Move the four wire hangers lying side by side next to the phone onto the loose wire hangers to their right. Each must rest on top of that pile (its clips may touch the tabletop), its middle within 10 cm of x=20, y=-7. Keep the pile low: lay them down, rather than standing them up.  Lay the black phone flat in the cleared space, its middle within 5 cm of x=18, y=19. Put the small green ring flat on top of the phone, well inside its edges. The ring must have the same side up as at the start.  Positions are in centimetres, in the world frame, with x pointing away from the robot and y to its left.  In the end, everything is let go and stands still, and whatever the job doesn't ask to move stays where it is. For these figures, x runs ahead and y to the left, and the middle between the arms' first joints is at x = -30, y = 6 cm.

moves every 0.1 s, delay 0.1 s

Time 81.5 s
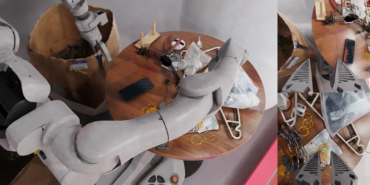C553 R578765417498600502583502444041e547659353 L463749486523597501569485429095e379620462

R502499501 L502499502
R502499501 L502499502
L502499502
hold
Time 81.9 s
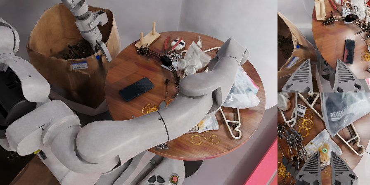C553 R578765417499600502583502444041e547659353 L463749486523597502569485429095e379620462

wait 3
R499506500
R499512500
R498513499
R497513499
R498512499
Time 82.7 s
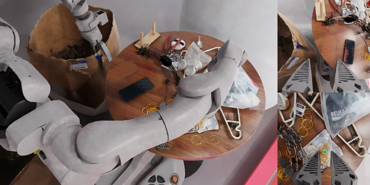C553 R578767417499600503583502445041e547660353 L463749486524597502569485429095e379620462

R498511499
R499508499e499498503
R499508499e499496503
R499502506
